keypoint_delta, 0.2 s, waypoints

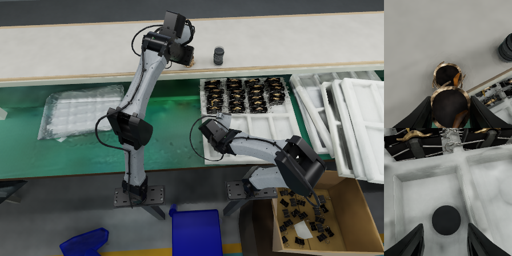R 126 847 449, 13 72 68, 99 -2 -17, 46. L -29 585 641, 26 74 63, 93 0 -38, 41. Camera 918, 0 88 48, 100 0 0

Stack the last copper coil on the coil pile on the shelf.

R500500500496500501504500499 L499499500494500502504500499
